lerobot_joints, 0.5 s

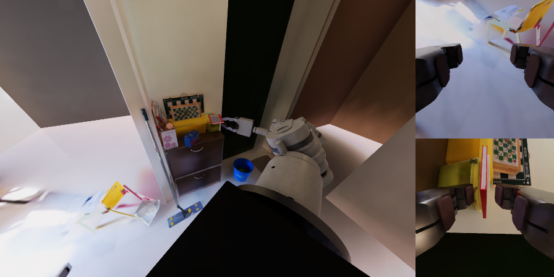R joints 138 -9 -15 33 -120 -73 -35, 602 -912 141, 99 13 -2, 2 -2 100, 51. L joints -80 -89 106 -99 19 44 -27, 668 429 -232, 74 0 -67, 2 -100 2, 102. Torso joints 217. Base. Head -50 36. Camera 33 -46 670, 54 -61 -58, -75 -66 -1
{"right_j1.pos": 137.7, "right_j2.pos": -8.6, "right_j3.pos": -15.3, "right_j4.pos": 33.2, "right_j5.pos": -120.0, "right_j6.pos": -73.1, "right_j7.pos": -34.8, "right_grip.pos": 50, "left_j1.pos": -79.7, "left_j2.pos": -89.2, "left_j3.pos": 106.2, "left_j4.pos": -99.4, "left_j5.pos": 18.9, "left_j6.pos": 43.9, "left_j7.pos": -26.7, "left_grip.pos": 100, "t1.pos": 216.9, "forward.pos": 0.0, "left.pos": 0.0, "turn_left.pos": 0.0, "pan.pos": -49.9, "tilt.pos": 36.0}

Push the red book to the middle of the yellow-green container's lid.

{"right_j1.pos": 137.0, "right_j2.pos": -8.1, "right_j3.pos": -15.4, "right_j4.pos": 33.7, "right_j5.pos": -119.3, "right_j6.pos": -73.7, "right_j7.pos": -35.1, "right_grip.pos": 50, "left_j1.pos": -79.7, "left_j2.pos": -89.2, "left_j3.pos": 106.2, "left_j4.pos": -99.4, "left_j5.pos": 18.9, "left_j6.pos": 43.9, "left_j7.pos": -26.7, "left_grip.pos": 100, "t1.pos": 216.9, "forward.pos": 0.0, "left.pos": 0.0, "turn_left.pos": 0.0, "pan.pos": -49.7, "tilt.pos": 36.0}
